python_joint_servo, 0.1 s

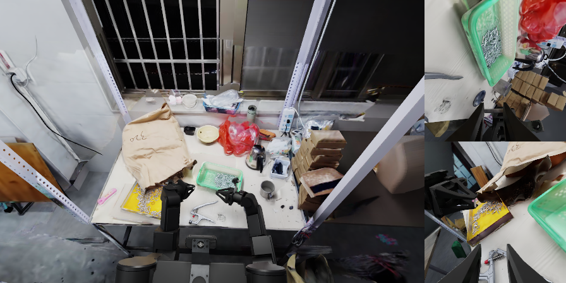R joints -20 9 8 -78 -68 38 60, 475 -45 159, 32 94 -16, 75 -35 -57, 28. L joints 25 3 -3 104 49 69 -77, 488 100 176, 54 -63 -55, 53 -25 81, 20. Camera -109 -54 1225, 67 4 -74, 5 -100 -2
right.servo_j([-0.357, 0.160, 0.137, -1.368, -1.192, 0.670, 1.045])
right.gripper.move(0.028)
left.servo_j([0.438, 0.049, -0.050, 1.822, 0.849, 1.200, -1.338])
left.gripper.move(0.020)

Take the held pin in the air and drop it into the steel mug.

right.servo_j([-0.457, 0.089, 0.182, -1.179, -1.276, 0.791, 1.031])
right.gripper.move(0.020)
left.servo_j([0.458, 0.145, -0.018, 1.802, 0.895, 1.277, -1.215])
left.gripper.move(0.018)
